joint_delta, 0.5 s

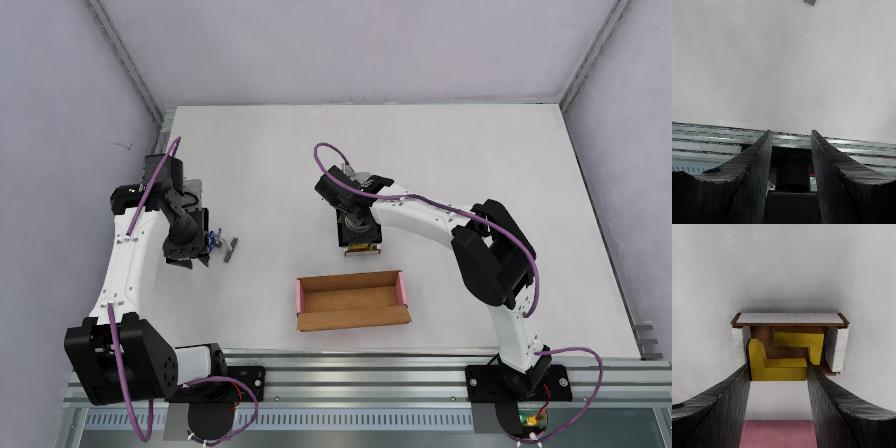R joints 48 119 92 -47 14 42, 305 6 43, 36 3 -93, 7 -100 -1, 41. L joints 6 74 66 -70 -1 0, 214 332 147, 21 3 -98, 12 -99 -1, 29. Camera -167 21 946, 50 4 -87, 0 -100 -4

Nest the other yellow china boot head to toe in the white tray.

R500518498507500500459 L500500500500500500501
